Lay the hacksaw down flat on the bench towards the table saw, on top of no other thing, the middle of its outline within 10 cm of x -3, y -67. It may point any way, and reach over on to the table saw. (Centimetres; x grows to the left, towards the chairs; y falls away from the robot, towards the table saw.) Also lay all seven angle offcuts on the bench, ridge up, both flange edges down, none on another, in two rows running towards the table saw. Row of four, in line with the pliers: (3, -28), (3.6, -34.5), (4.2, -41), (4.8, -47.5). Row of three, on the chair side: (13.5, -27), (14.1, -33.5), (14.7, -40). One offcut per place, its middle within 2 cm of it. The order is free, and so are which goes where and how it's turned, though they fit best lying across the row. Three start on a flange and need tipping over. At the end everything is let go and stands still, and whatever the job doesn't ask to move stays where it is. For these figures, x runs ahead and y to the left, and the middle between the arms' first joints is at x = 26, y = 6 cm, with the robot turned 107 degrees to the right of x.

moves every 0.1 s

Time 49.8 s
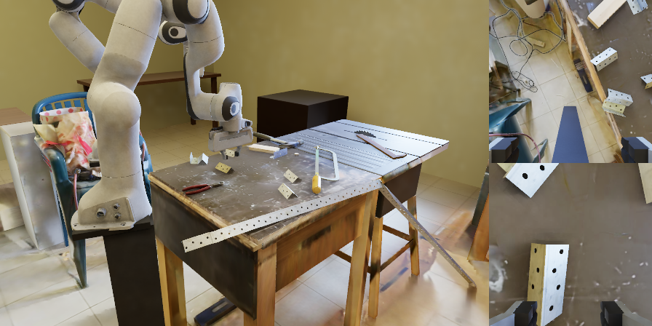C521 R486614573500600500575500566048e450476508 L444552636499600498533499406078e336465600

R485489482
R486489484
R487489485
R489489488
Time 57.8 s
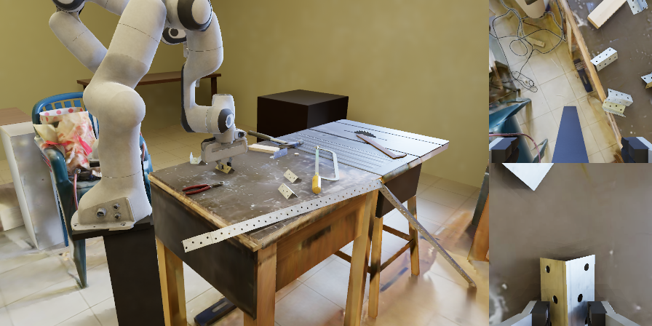C521 R480624571501600501580498560028e452480514 L444552636499600498533499406078e336465600

R497516498
R494514494499499502500
R491512490498498502500
R488511485498496502500
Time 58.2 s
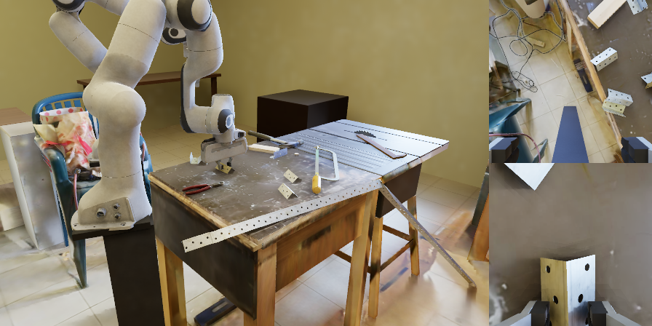C521 R480624571502600502580497561028e452480514 L444552636499600498533499406078e336465600

R486510482498496502500
R484509480498495502500
R486508481497496502500
R487509482497496502500
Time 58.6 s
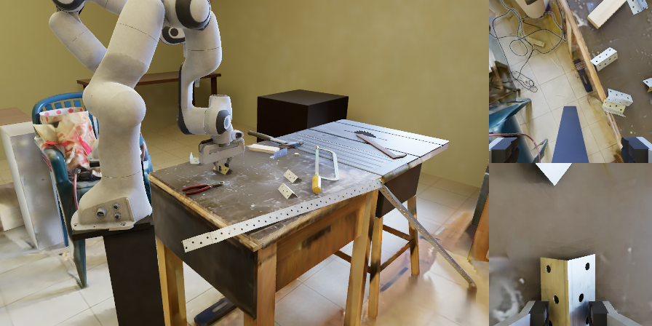C521 R477624568502600502578497562029e451479514 L444552636499600498533499406078e336465600

R488509484497496502500
R489509485498496502500
R489509486498496502500
R490508487498496502500
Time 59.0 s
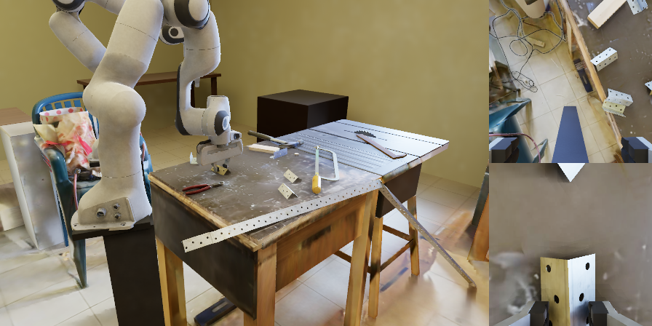C521 R476625566502600502577497563029e450478513 L444552636499600498533499406078e336465600

R491509487497496502500
R492509489497496502500
R493509491497497502500
R494509492497497502500
